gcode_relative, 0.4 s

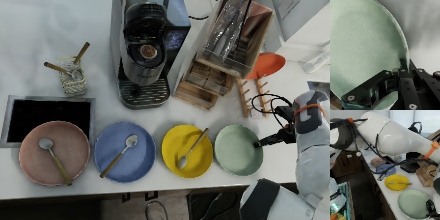R 487 -421 26, -6 42 -91, 18 -89 -42, 7. Camera 300 201 864, 36 -27 -89, -10 -96 25

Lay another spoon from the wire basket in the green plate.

G91 G1 X-0.3 Y-0.2 Z0.0 A0.3 B0.3 C-0.2 S26.7
